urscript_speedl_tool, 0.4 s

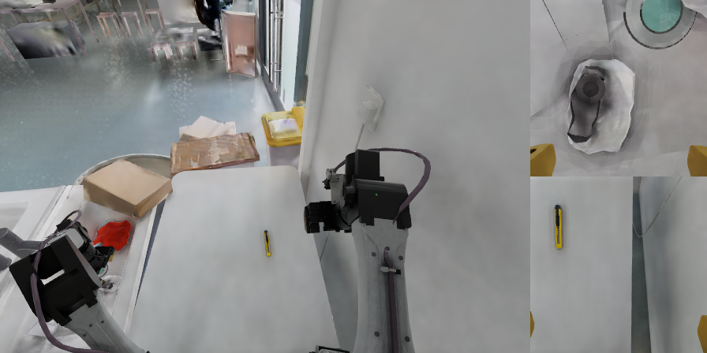R 159 494 339, -3 88 47, 100 1 6, 94. L -567 818 360, -12 99 6, 3 -6 100, 73. Camera 815, -1 71 71, 100 1 0

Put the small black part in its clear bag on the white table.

speedl(in_tool([0.000, 0.000, 0.000, 0.00, 0.00, 0.00]), a=5) # right
rq_move(0) # right
speedl(in_tool([0.001, 0.002, 0.000, -0.01, 0.01, 0.00]), a=5) # left
rq_move(55) # left
